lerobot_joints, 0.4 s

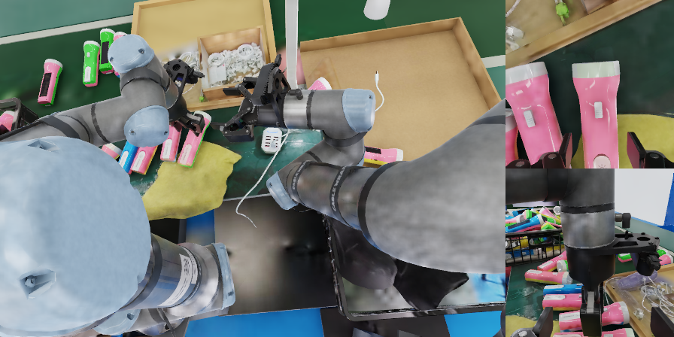R joints -40 -126 -112 39 127 -12, 418 245 211, 1 97 -26, 100 -1 0, 88. L joints -62 -90 -133 -44 88 33, 421 366 72, 7 0 -100, -8 -100 0, 54. Camera 77 -1 776, 35 21 -91, 26 -96 -12
{"right_j1.pos": -39.9, "right_j2.pos": -125.8, "right_j3.pos": -112.4, "right_j4.pos": 39.1, "right_j5.pos": 127.4, "right_j6.pos": -12.3, "right_grip.pos": 100, "left_j1.pos": -62.1, "left_j2.pos": -89.6, "left_j3.pos": -133.3, "left_j4.pos": -43.6, "left_j5.pos": 87.8, "left_j6.pos": 32.6, "left_grip.pos": 62}

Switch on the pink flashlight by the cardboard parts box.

{"right_j1.pos": -39.9, "right_j2.pos": -125.8, "right_j3.pos": -112.4, "right_j4.pos": 39.1, "right_j5.pos": 127.4, "right_j6.pos": -12.3, "right_grip.pos": 99, "left_j1.pos": -59.5, "left_j2.pos": -92.3, "left_j3.pos": -128.2, "left_j4.pos": -45.9, "left_j5.pos": 88.3, "left_j6.pos": 72.0, "left_grip.pos": 84}
